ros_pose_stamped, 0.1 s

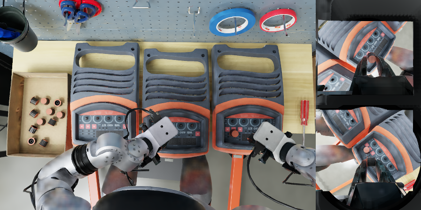R 145 -244 129, 27 46 -85, 84 -55 -2, 19. L 140 1 132, 23 -43 -87, -79 -61 9, 20. Camera 153 0 855, 10 2 -99, 3 -100 -2
right_pose: {position: {x: 0.1448, y: -0.2441, z: 0.1285}, orientation: {x: -0.846, y: -0.455, z: -0.238, w: 0.142}}
right_gripper: {position: 0.0189}
left_pose: {position: {x: 0.1402, y: 0.0009, z: 0.1319}, orientation: {x: 0.875, y: -0.415, z: 0.202, w: 0.148}}
left_gripper: {position: 0.0200}

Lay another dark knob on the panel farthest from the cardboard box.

right_pose: {position: {x: 0.1480, y: -0.2514, z: 0.1295}, orientation: {x: -0.849, y: -0.455, z: -0.236, w: 0.132}}
right_gripper: {position: 0.0149}
left_pose: {position: {x: 0.1364, y: -0.0056, z: 0.1366}, orientation: {x: 0.869, y: -0.421, z: 0.206, w: 0.159}}
left_gripper: {position: 0.0157}
